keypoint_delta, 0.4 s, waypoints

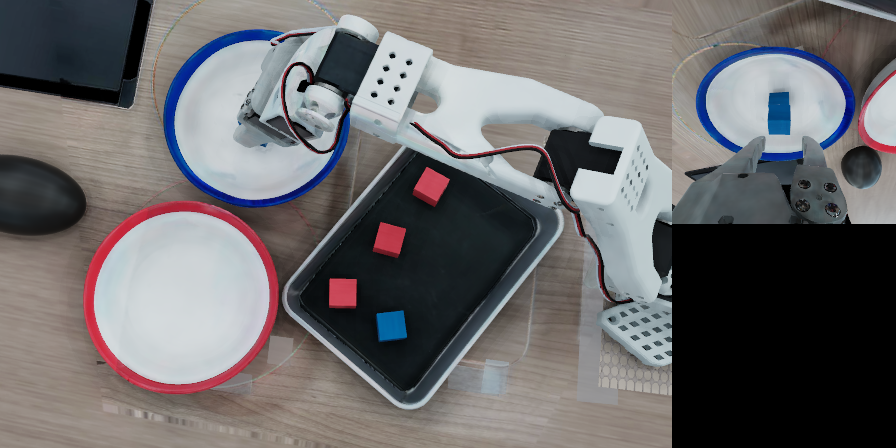R -59 599 201, -37 91 17, -45 -1 -89, 28. Camera 666, 0 98 20, 100 0 0

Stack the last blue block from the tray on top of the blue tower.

R544480443487501484502500488
